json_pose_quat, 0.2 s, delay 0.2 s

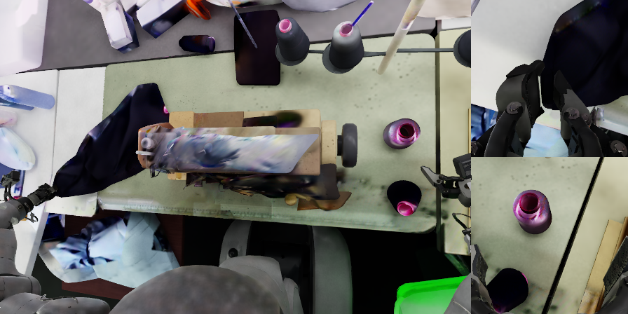R 350 -452 195, 76 30 -58, 36 -93 0, 121. L 225 789 83, 40 6 -91, 43 -89 13, 9. Camera 305 -196 947, 5 30 -95, 2 -95 -30
{"right": {"position": [0.350, -0.452, 0.195], "rotation": [0.086, -0.874, -0.162, -0.451], "gripper": 0.121}, "left": {"position": [0.225, 0.789, 0.083], "rotation": [0.020, 0.951, 0.232, 0.206], "gripper": 0.009}}

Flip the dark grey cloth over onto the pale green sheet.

{"left": {"position": [0.215, 0.799, 0.051], "rotation": [-0.036, 0.961, 0.182, 0.204], "gripper": 0.000}}
